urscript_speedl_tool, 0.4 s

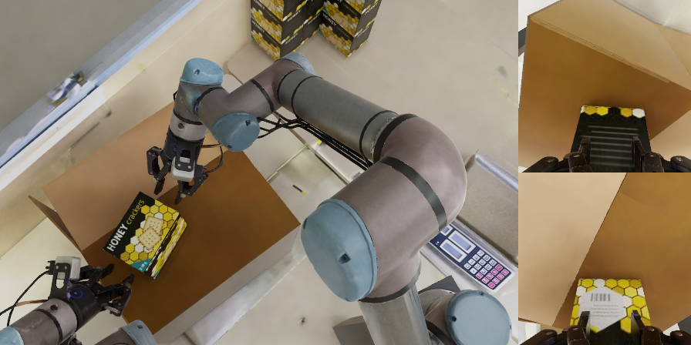R -199 1097 303, -31 77 -56, 88 1 -48, 45. L -294 1099 128, 36 77 52, -87 8 48, 46. Camera 1574, 0 95 31, 100 0 0

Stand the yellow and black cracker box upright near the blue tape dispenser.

speedl(in_tool([-0.011, 0.000, 0.009, 0.00, 0.00, 0.00]), a=5) # right
rq_move(123) # right
speedl(in_tool([-0.010, 0.000, 0.010, 0.00, 0.00, 0.00]), a=5) # left
rq_move(123) # left
